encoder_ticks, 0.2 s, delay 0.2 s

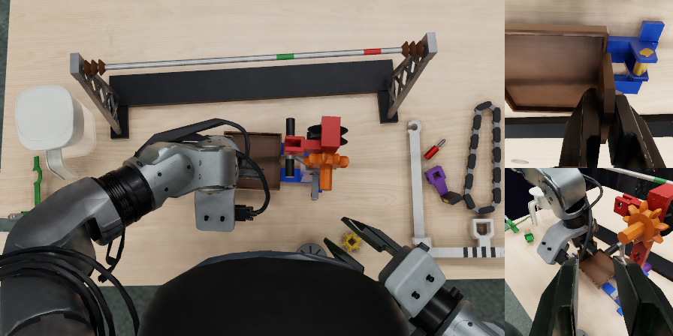R joints 27 -49 21 -32 18 -17 16, 151 -76 209, 64 73 -25, 75 -66 -2, 24. L joints -56 33 -71 19 69 -25 -54, 271 65 41, 27 -1 -96, 3 100 -1, 6. Camera 109 20 821, 18 0 -98, 2 -100 0
2353,1493,2290,1688,2252,1853,2235,24,1413,2418,1244,2263,2831,1762,1437,6

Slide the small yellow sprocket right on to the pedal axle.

2353,1493,2290,1688,2252,1853,2235,24,1450,2379,1279,2253,2810,1861,1358,0
